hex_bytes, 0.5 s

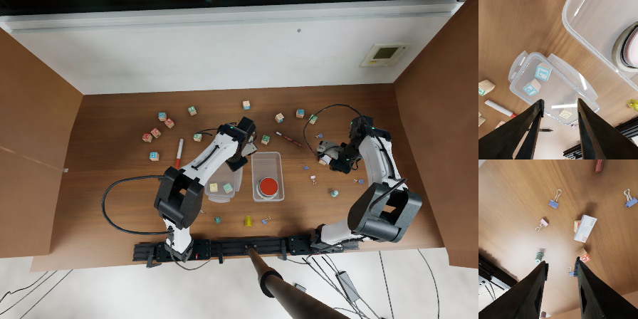R 374 791 284, -1 100 0, 52 0 85, 36. L -23 810 297, -6 100 4, 60 7 -80, 44. Camera 918, 0 93 36, 100 0 0

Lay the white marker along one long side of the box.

800800800800800800A3068D4BA87B81487652D8B5
